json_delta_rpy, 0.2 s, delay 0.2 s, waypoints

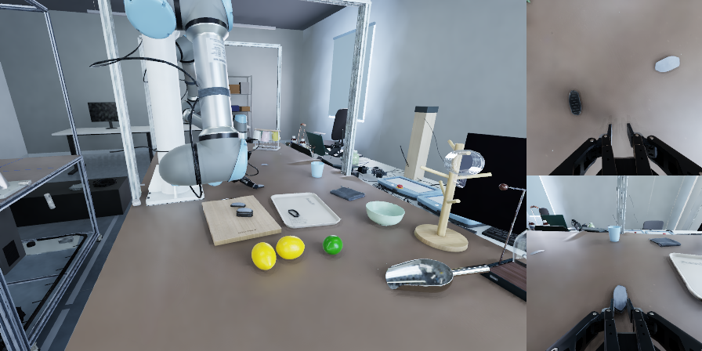R 383 -65 16, 81 12 -57, 14 -99 -1, 29. L 410 336 26, 0 0 -100, 74 -68 0, 33. Camera 49 -1247 464, 29 91 -31, 95 -31 0

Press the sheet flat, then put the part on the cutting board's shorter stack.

{"right": {"position": {"x": -0.7, "y": -0.4, "z": -0.6}, "rotation": {"roll": -0.3, "pitch": -0.2, "yaw": 0.7}, "grip": 0.00}, "left": {"position": {"x": -32.0, "y": 104.7, "z": 19.5}, "rotation": {"roll": 0.0, "pitch": 0.0, "yaw": 11.7}, "grip": 0.39}}
